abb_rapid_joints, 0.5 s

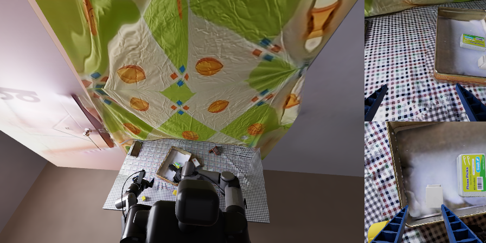R joints -68 -23 77 -84 126 -57 111, 366 85 77, 18 32 -93, 87 -50 -1, 50. L joints 22 10 21 -121 -124 -54 -47, 337 312 125, 78 -21 -59, -24 -97 2, 101. Camera -62 17 1338, 63 4 -78, 7 -100 1
T_ROB_R: MoveAbsJ [-67.9,-23.4,77.2,-83.7,126.0,-57.5,111.1], vmax, fine, tool0;
T_ROB_R: g_MoveTo 49.5;
T_ROB_L: MoveAbsJ [22.1,10.2,20.7,-121.2,-124.1,-54.2,-47.0], vmax, fine, tool0;
T_ROB_L: g_MoveTo 101.0;

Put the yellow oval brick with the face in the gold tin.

T_ROB_R: MoveAbsJ [-66.7,-31.2,77.9,-98.9,130.0,-57.5,116.0], vmax, fine, tool0;
T_ROB_R: g_MoveTo 62.6;
